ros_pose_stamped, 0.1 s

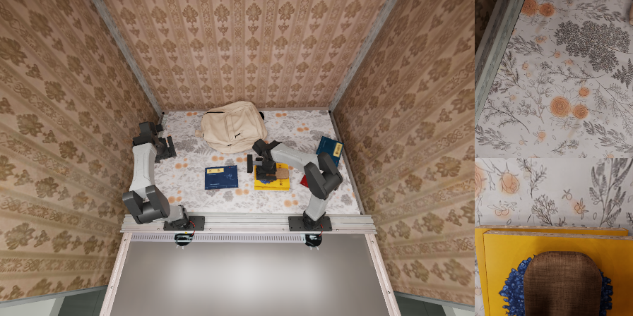R 247 -139 45, -1 9 -100, 100 -1 -1, 74. L 274 390 167, 41 14 -90, 32 -95 0, 73. Camera -171 4 956, 50 4 -87, 1 -100 -4
right_pose: {position: {x: 0.2471, y: -0.1394, z: 0.0447}, orientation: {x: -0.709, y: -0.704, z: -0.026, w: 0.036}}
right_gripper: {position: 0.0740}
left_pose: {position: {x: 0.2745, y: 0.3902, z: 0.1674}, orientation: {x: -0.963, y: -0.159, z: -0.217, w: 0.037}}
left_gripper: {position: 0.0729}

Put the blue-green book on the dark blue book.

right_pose: {position: {x: 0.2435, y: -0.1451, z: 0.0616}, orientation: {x: -0.710, y: -0.703, z: -0.013, w: 0.033}}
left_pose: {position: {x: 0.2745, y: 0.3902, z: 0.1674}, orientation: {x: -0.962, y: -0.158, z: -0.217, w: 0.037}}
left_gripper: {position: 0.0728}
